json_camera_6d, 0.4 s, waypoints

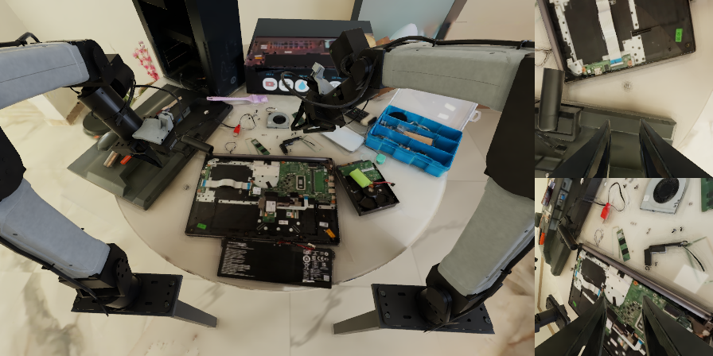R 84 -127 602, -59 30 75, 80 6 60, 38. L -252 -48 578, 34 59 74, -29 81 -51, 30. Camera 556, -3 -57 -82
{"right": {"position": [0.084, -0.127, 0.602], "rotation": [-0.134, -0.950, 0.280, 0.799, 0.064, 0.598], "gripper": 0.038}, "left": {"position": [-0.252, -0.048, 0.578], "rotation": [0.896, 0.036, -0.442, -0.285, 0.810, -0.513], "gripper": 0.030}}

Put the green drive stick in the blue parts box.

{"right": {"position": [0.046, -0.129, 0.622], "rotation": [-0.385, -0.885, 0.262, 0.864, -0.245, 0.441], "gripper": 0.034}, "left": {"position": [-0.282, -0.069, 0.566], "rotation": [0.919, -0.276, -0.281, 0.092, 0.844, -0.529], "gripper": 0.039}}
